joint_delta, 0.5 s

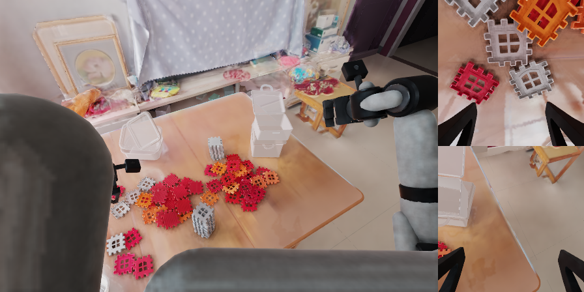R joints -3 23 10 -139 35 89 19, 546 -271 318, 73 -13 -68, 2 -98 21, 89. L joints -31 63 -50 -85 0 30 -51, 436 412 67, -1 -1 -100, -89 -45 1, 67. Torso joints 700. Base. Camera 63 61 681, 69 1 -72, 2 -100 0

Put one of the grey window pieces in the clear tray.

L516515524439676684613502 B500500500
